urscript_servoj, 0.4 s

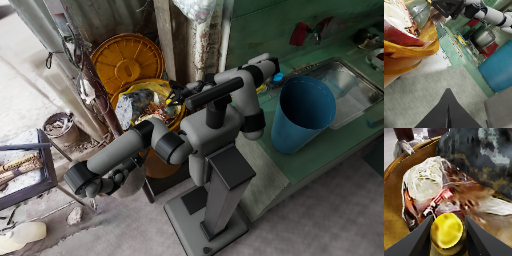R joints -50 57 -75 -110 43 -2 -25, 439 -4 57, 18 86 -47, 98 -21 0, 34. L joints 1 103 -59 -118 85 -26 -73, 256 203 21, 29 -96 0, -61 -18 77, 0. Torso joints 709. Base. Camera -309 272 991, 49 -27 -83, -50 -87 -1
servoj([-0.8726, 0.9961, -1.3174, -1.9130, 0.7480, -0.0426, -0.4321]) # right
rq_move(158) # right
servoj([0.0116, 1.8013, -1.0227, -2.0649, 1.4908, -0.4549, -1.2717]) # left
rq_move(255) # left
set_torso([0.709])
set_base([0.000, 0.000, 0.0000])

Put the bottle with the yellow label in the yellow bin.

servoj([-0.8524, 0.9777, -1.3297, -1.8934, 0.7357, -0.0532, -0.4281]) # right
rq_move(255) # right
